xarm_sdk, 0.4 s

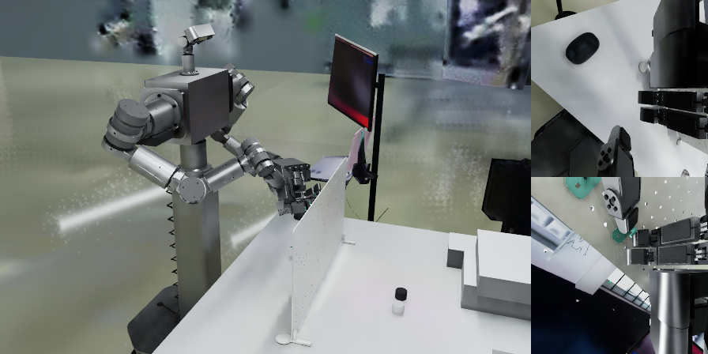R 501 -10 321, 97 20 15, 21 -97 -10, 12, tips -109 -57 137, -102 -71 133, -76 -84 132, -51 -80 43, -35 -101 42. L 258 317 172, -1 -22 -98, 100 -2 -1, 42, tips -108 56 142, -117 98 141, -94 115 142, -46 83 42, -29 104 40. Camera 898 -1679 1015, -32 88 -34, 94 34 0
right.set_servo_cartesian([500.7, -9.6, 321.3, -35.0, -79.8, -133.1])
right.set_gripper_position(61)
right.move_thumb(-109.1, -57.1, 137.1)
right.move_index(-102.3, -70.6, 132.6)
right.move_middle(-76.3, -83.9, 131.7)
right.move_ring(-50.8, -79.6, 42.5)
right.move_little(-34.5, -101.1, 42.0)
left.set_servo_cartesian([257.9, 316.9, 171.8, -179.6, 12.6, 89.0])
left.set_gripper_position(210)
left.move_thumb(-107.8, 55.6, 141.9)
left.move_index(-117.3, 98.0, 141.2)
left.move_middle(-94.1, 115.4, 142.4)
left.move_ring(-46.3, 83.3, 41.7)
left.move_little(-28.7, 103.7, 39.8)

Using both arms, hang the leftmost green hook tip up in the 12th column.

right.set_servo_cartesian([499.6, -9.8, 321.2, -35.1, -79.9, -133.0])
right.set_gripper_position(105)
right.move_thumb(-108.9, -55.6, 138.4)
right.move_index(-105.1, -73.8, 136.0)
right.move_middle(-81.3, -89.7, 136.2)
right.move_ring(-51.2, -79.8, 41.9)
right.move_little(-34.8, -101.3, 41.4)
left.set_servo_cartesian([257.9, 316.9, 171.8, -179.6, 12.6, 89.1])
left.set_gripper_position(202)
left.move_middle(-93.7, 115.0, 142.3)
left.move_ring(-46.5, 83.5, 41.1)
left.move_little(-28.7, 103.8, 40.1)
